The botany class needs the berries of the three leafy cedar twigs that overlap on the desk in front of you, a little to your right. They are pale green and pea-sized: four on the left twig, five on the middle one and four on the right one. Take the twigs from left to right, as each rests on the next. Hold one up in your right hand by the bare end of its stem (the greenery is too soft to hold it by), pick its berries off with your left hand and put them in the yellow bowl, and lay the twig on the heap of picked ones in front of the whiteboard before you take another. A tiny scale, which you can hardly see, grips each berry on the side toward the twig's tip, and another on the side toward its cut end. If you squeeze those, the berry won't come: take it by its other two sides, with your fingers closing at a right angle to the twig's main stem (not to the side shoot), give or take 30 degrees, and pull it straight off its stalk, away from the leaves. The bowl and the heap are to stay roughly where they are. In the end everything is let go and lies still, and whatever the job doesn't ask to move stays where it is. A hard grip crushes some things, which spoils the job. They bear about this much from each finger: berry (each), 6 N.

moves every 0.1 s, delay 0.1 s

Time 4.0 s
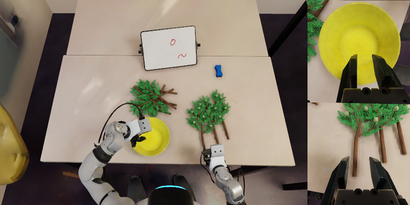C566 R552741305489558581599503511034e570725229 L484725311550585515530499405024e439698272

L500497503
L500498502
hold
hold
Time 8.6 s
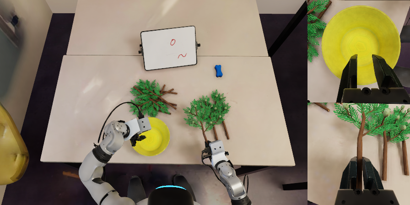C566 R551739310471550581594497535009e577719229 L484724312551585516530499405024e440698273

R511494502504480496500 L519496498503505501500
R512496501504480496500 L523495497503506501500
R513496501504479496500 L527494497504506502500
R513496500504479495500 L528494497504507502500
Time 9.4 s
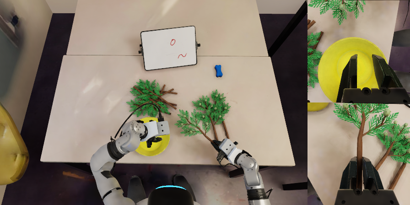C566 R555737308436550559561486578009e584710234 L503718309553584513513508401024e450696281

R513499498502481495500 L526494499505506502500
R513499498502483495500 L522496500504504502500
R512500498502487496500 L517497501503503502500
R510500498501488497500 L513498501502502501500
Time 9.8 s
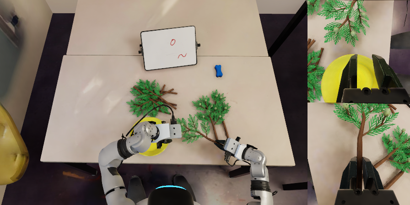C566 R558737307428553545541481589009e584709241 L513716307553584513504512401024e457694284

R509499499501489497500 L511498501502502501500
R508499500501491498500 L509498502e504493502
R507500499501493498500 L508498502503501501500e503492502
R506499500501495499500 L506500499
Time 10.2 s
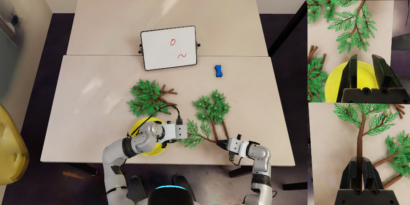C566 R560737306424554535529479594009e583709246 L516715307552584514502515401024e460692285

R506498500501494499500 L506500499501502500500
R506498500501494499500e500491512 L508498499
R506498500501494498500e500490512 L508498500501502500500
R505497500501497500500 L505499500
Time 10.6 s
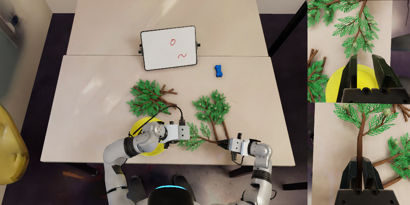C566 R561738305423557529519478596009e582708249 L519715307553584513500516401024e461691285

R502497501
R502497502
R501496502
R502495502
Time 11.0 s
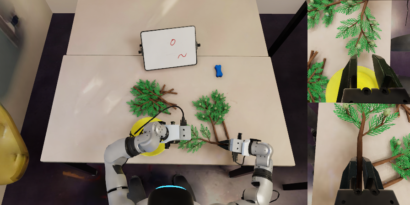C566 R561738305422557528518478596009e582707251 L519715307552584513500516401024e462691286

R501496502
R501497502
R501498501
R501498501
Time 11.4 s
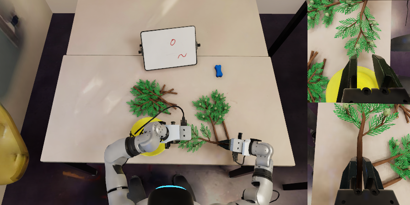C566 R561737305422556529519477596009e582707251 L519715307553584513500516401024e462691286

hold
hold
hold
hold
R500500500500500500490 L508511495
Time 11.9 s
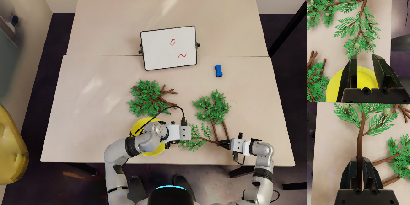C566 R561737306422556529519477595009e582706251 L519715307553584513500516401024e462692286

L515523490
L513521491
L509519496
L508520498
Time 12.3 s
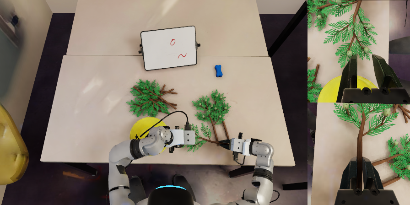C566 R561737306422556529519477595009e583706251 L524721304553584513500516401024e465697285

Re502493502 L508522496
Re503492502 L507518498
R499502499 L505513498
R499502500 L503512500
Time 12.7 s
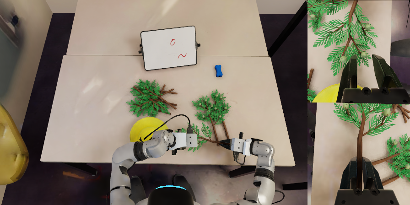C566 R562737305422556529519477595009e583705251 L526727303553584513500516401024e467701285

L500511501
L501511501
L501510501
L501510501e497500499
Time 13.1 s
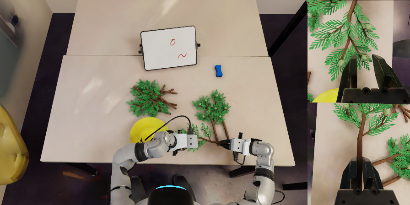C566 R562737305422556529519477596009e583704251 L527731303552584514500516401024e467703284

L501510501e497500500
Re502493501 L501509497
Re502493501 L501504498
L500503497
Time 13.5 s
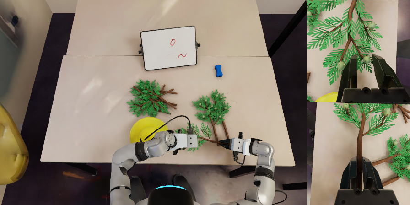C566 R562736306422556529519477595009e583704251 L527733304552584515500517402024e467703284

R499502499 L500502497
L500502498
L500502498
L500502498
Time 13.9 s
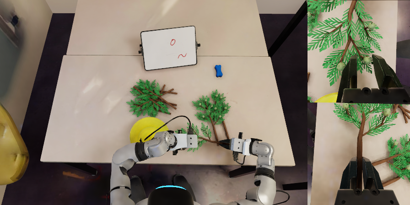C566 R562737306422556529519477595009e584703251 L527733304552584514500517401024e467703284

L500501498
hold
hold
hold
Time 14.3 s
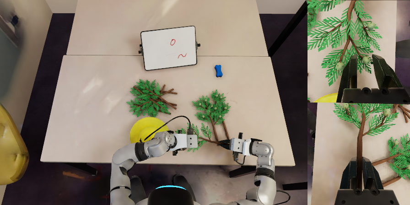C566 R562737306422556529519477595009e584703251 L527734304552584514500516401024e467703284

L499499499500500500486
L499499498500500500486
L499499499500500500493
hold
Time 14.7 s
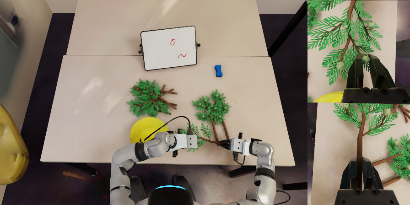C566 R562737305422556529519477596009e584703251 L527733304552584515500517401011e467703284

L499488496
L498476494
L487473501497496499500
L475477510495490498500
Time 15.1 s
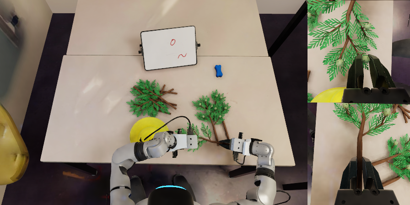C566 R562737306422556529519477595009e584703251 L526729303552584514500516401011e466701284

L478486511495491498500
L479491512495491498500
L474495516494489498500
L472496519494488498500
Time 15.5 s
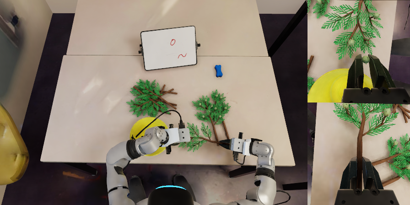C566 R562737306422556529519477595009e584703251 L516725308551585515515509402011e460698284

L472503517494490498500e481493495
L471510517494490498500e480495493
L475511514495491498500
L482519510496495498500
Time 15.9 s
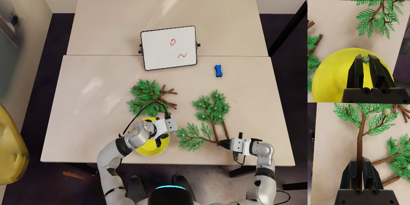C566 R562737306422556529519477595009e584703251 L506727314550585516527501404011e454697282

L484525508498497499500
L488521507
L491518506
L492518505
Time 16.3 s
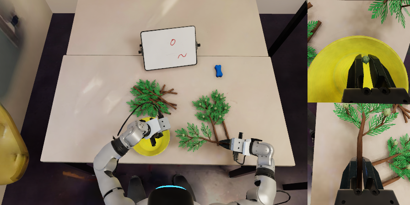C566 R562737306422556529519477595009e584703251 L502735315551585514530499404011e450700280

L491519504
L492515505
L494511505
L494510504
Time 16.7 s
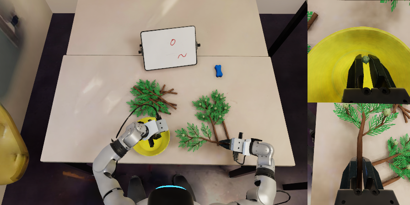C566 R562737306422556529519477595009e584703251 L500741316551585514529498404011e449703278

L495509504
L495508503
L495507504
L496507503
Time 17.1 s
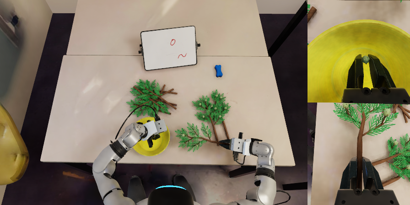C566 R562737306422556529519477595009e584703251 L499744316551585514529498404011e449704277

L496506503
L497504502
L498501502
L498500502
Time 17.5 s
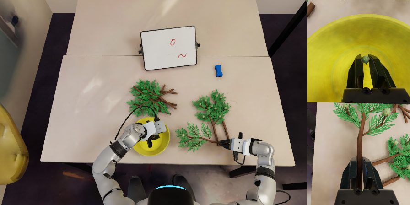C566 R562737306422556529519477595009e584703251 L499746316551585515530499404011e449705277

L498500502
L498500502
L498500502
hold
hold
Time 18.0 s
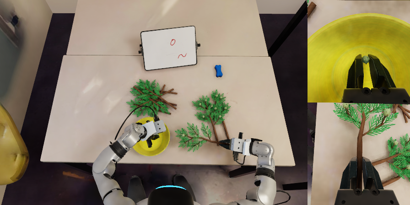C566 R562737306422556529519477595009e584703251 L498746317551585515530499405011e449705277

hold
hold
L500500500500499500512
L500500500500499500512
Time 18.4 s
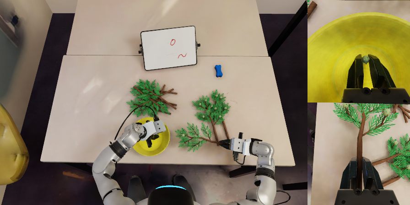C566 R562737306422556529519477595009e584703251 L498746317550585515530499405016e449705277

L501500500500500500507
hold
hold
hold
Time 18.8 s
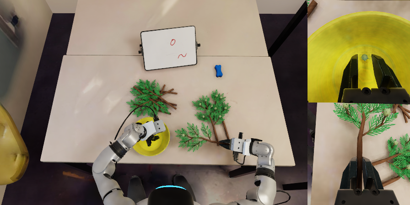C566 R562737306422556529519477595009e584703251 L498746317550585515531499405022e449704277

L504487499502504500500
L508474498505509501500
L512460497507514502500
L513455496508516502500
L519455493508517503500
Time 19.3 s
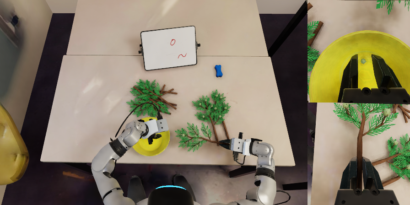C566 R562737306422556529519477595009e584703251 L502733317552584516517508402022e450698280

L525457492508516503500
L532473490505511502500
L535489489502505502500
L534498490500502501500
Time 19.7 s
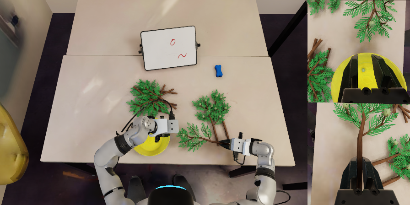C566 R562737306422556529519477595009e584703251 L513721313553584513500516401022e455692283

L519499496
L514505500
L514509501
L515511501
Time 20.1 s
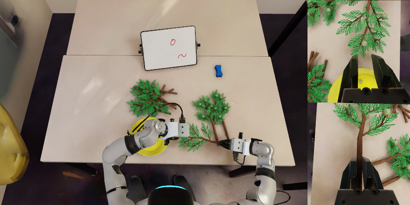C566 R562737306422556529519477595009e584703251 L521722311554583513498516401022e461692285

L511511502
L506509503
L503509503
L500510504
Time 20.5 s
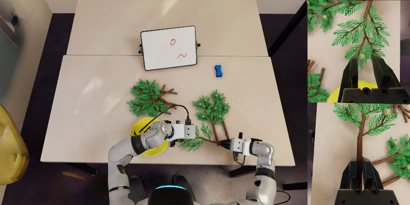C566 R562737306422556529519477595009e584703251 L525725310554583513498516401022e465694286

L500510504
L500510504
L500510504
L500510504
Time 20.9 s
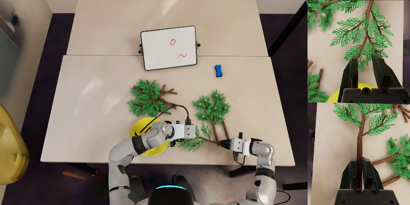C566 R562737306422556529519477595009e584703251 L525728311553584513499516401022e465696286

L500506503
L500504502
L499502501
L499502501
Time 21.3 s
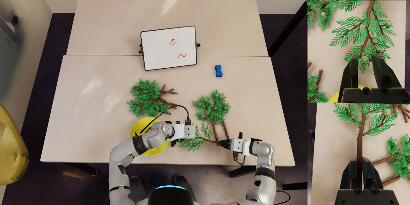C566 R562737306422556529519477595009e584703251 L525729312553584513499516401022e466696285

L499502501
L499502501
L499502501
L499502501
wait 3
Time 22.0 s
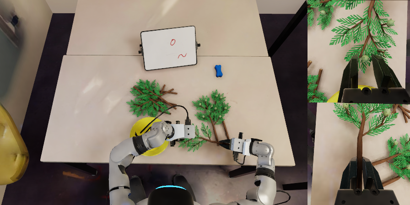C566 R562737306422556529519477595009e584703251 L525730312553584514500516401022e466697285

hold
L500499500500500500488
L500499501500500500488
L500499501500500500493
hold
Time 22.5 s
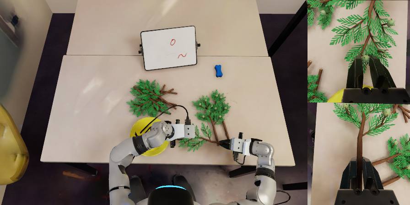C566 R562737306422556529519477595009e584703251 L525730312553584514500516401011e466696286

L500487497
L499476494
L486474493496494499500
L474479494492488498500
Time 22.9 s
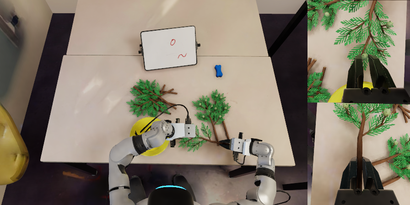C566 R562737306422556529519477595009e584703251 L523724312552584515502516401011e464694285

L465488496490484497500
L463495497489482497500
L465509499491485497500
L468518500492487498500
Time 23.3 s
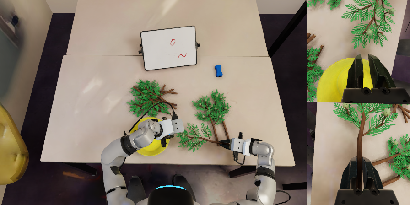C566 R562737306422556529519477595009e584703251 L510722312550585516523504403011e457695284

L479516500495493498500
L486520500498496499500
L490526500
L493521500e490507492
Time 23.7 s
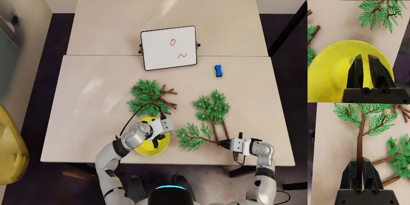C566 R562737306422556529519477595009e584703251 L503731312550585514531498405011e452699281

L494518502e492504494
L496520499
L496521500
L495517501
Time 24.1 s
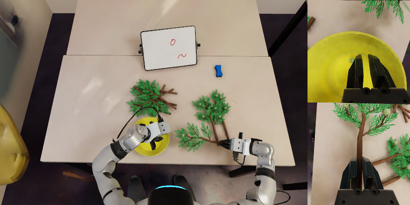C566 R562737306422556529519477595009e584703251 L502738312551585515530499405011e449702278

L494514502
L495512502
L495510501
L496509501
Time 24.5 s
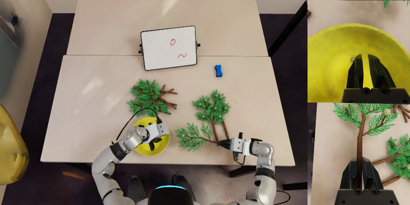C566 R562737306422556529519477595009e584703251 L500742313550585515530499405011e448705277

L496509500
L496509500
L497508500
L497505500
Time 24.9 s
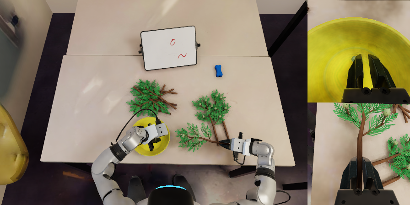C566 R562737306422556529519477595009e584703251 L500745313550585515530500405011e448706276

L498503500
L499502499
L498502499
L499501499
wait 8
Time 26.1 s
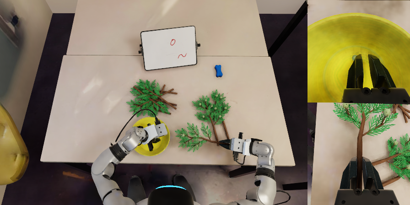C566 R562737306422556529519477595009e584703251 L499746313550585516530500405011e448706276

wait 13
L500500500500500500512
L500500500500500500512
L500500500500500500507
hold
